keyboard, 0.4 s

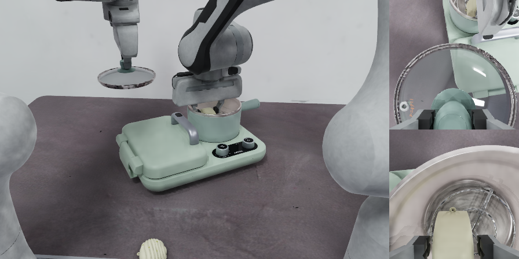R 37 415 860, 0 100 0, 93 0 36, 46. L -182 265 857, -1 100 0, 31 0 -95, 33. Camera 536, 0 48 88, 100 0 0

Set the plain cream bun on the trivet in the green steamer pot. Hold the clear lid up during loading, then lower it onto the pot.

R> d5 r43 s4 z3 L> x19
